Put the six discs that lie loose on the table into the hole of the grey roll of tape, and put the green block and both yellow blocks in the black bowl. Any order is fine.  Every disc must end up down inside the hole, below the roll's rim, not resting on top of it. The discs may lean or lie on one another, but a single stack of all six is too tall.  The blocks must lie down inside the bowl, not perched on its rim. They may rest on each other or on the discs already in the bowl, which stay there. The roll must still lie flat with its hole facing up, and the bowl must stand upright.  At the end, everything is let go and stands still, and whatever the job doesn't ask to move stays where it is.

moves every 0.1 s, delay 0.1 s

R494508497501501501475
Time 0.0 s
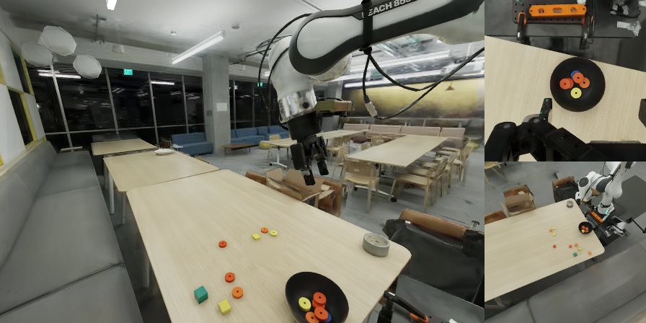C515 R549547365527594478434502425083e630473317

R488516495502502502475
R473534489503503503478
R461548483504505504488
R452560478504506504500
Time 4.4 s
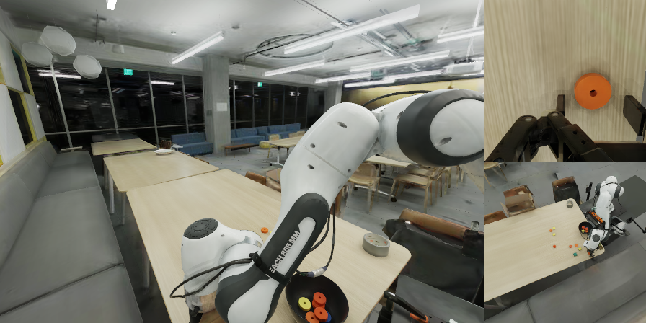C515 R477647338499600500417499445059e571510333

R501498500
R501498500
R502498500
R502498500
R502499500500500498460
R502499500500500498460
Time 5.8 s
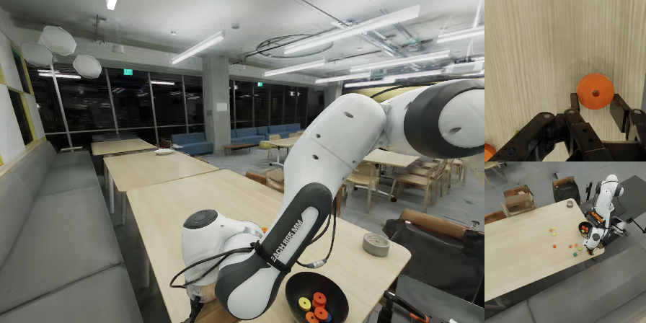C515 R479641341500600502416501446034e575505333

R593462540498503501490
R597462539498503502490
R598465537498503503490
R598467535499502503490
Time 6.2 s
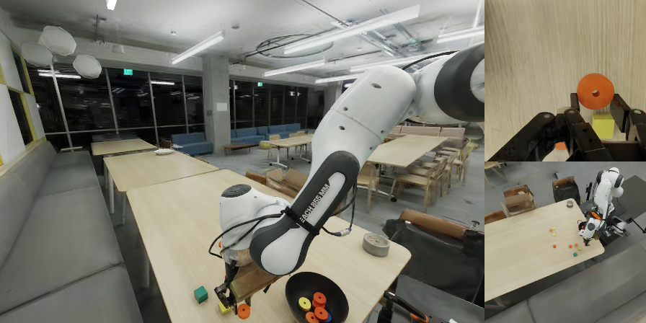C515 R501632356503600501413503451034e589492336

R597475535499503503490
R597482536500503503490
R596488537500503504490
R595492538500504504490
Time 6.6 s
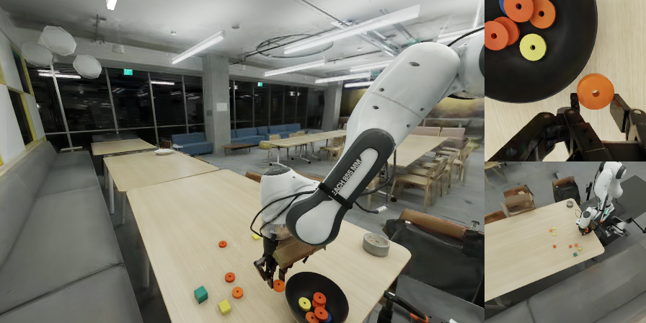C515 R527626369504600500411503455034e605482334

R593493539501504504490
R592493539501504504490
R590494539501504504490
R589495538501504504490
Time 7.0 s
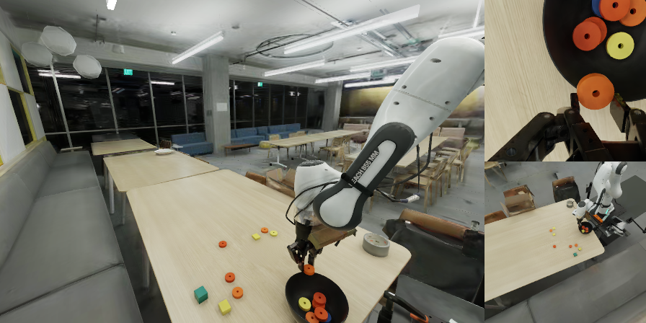C515 R554626383504600499408503460034e616478333

R587498539502504504490
R586500539502504504490
R585501539502504504490
R584502539502503504490
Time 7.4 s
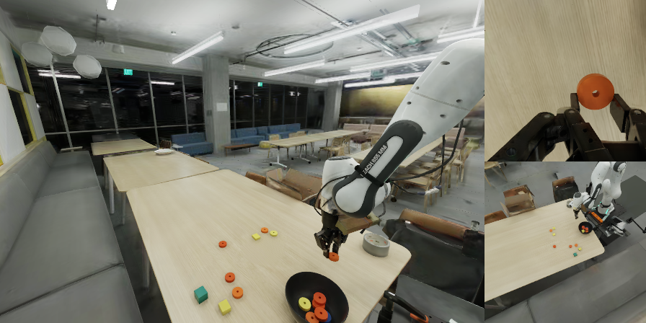C515 R581627397503600498406502465034e624476333

R583502540503503503490
R582503540503503503490
R581505541502503503490
R581508543502503502490
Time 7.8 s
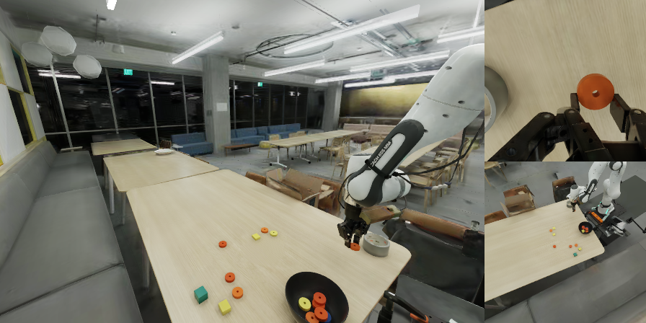C515 R607627409502600498404501470034e629476336

R576509545502502502490
R573511545502502501490
R557511537
R544510529501501500490
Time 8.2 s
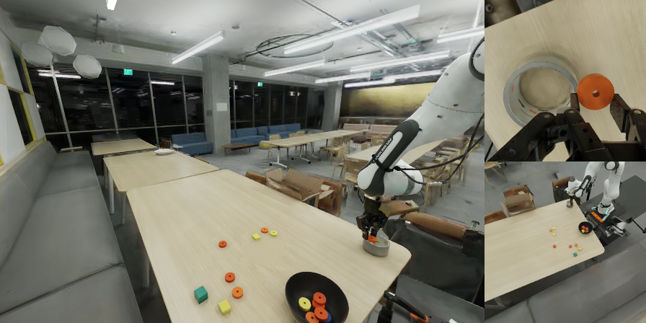C515 R630628421500600499403500475034e632478342

R524508518
R511506509
R503504504
R501502501
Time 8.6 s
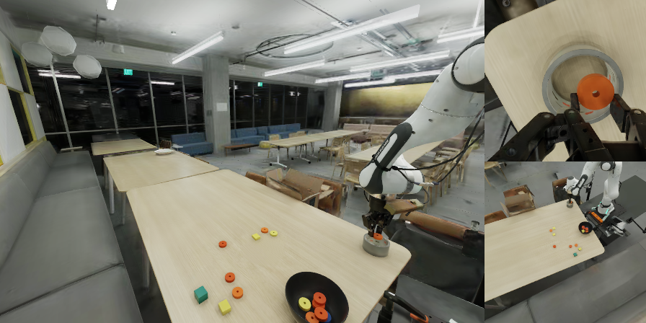C515 R638630427501600500403501476034e632480348

hold
hold
hold
hold
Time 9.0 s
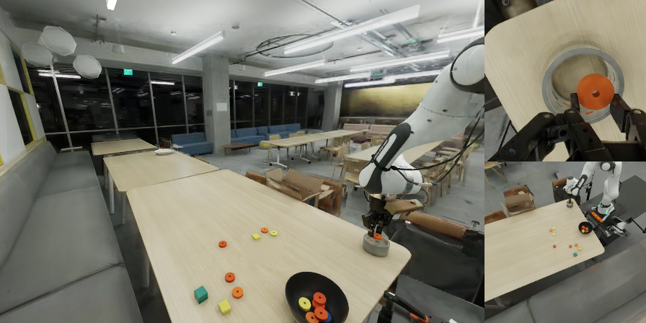C515 R638630427501600500403501475034e632480348

hold
hold
hold
R504501500501501500490
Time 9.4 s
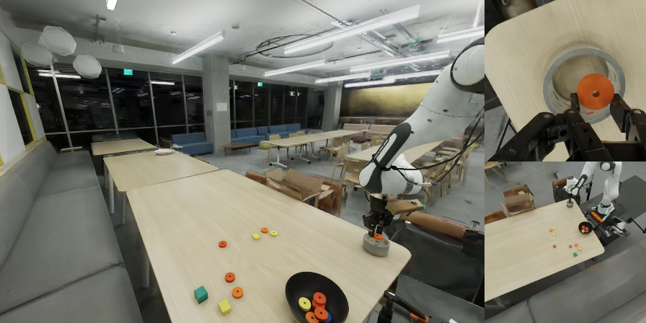C515 R639630427500600500403500475034e632480348

R508502500501502500490
R508502500
R506501500
R503501501
